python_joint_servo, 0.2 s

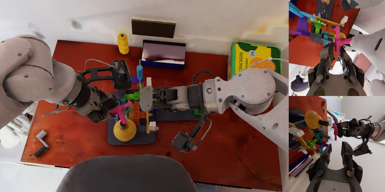R joints 82 -55 -67 -113 -64 9 -48, 353 -26 340, 4 92 -38, -7 39 92, 31. L joints -79 -62 53 -103 -61 -37 -58, 338 66 299, -5 -45 -89, -94 -28 20, 15. Camera 167 -24 852, 37 0 -93, 0 -100 0
right.servo_j([1.423, -0.955, -1.172, -1.980, -1.123, 0.158, -0.833])
right.gripper.move(0.031)
left.servo_j([-1.375, -1.077, 0.930, -1.790, -1.059, -0.643, -1.011])
left.gripper.move(0.015)

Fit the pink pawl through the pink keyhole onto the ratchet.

right.servo_j([1.429, -0.955, -1.174, -1.982, -1.136, 0.165, -0.832])
right.gripper.move(0.032)
left.servo_j([-1.381, -1.086, 0.920, -1.773, -1.072, -0.647, -1.030])
left.gripper.move(0.000)
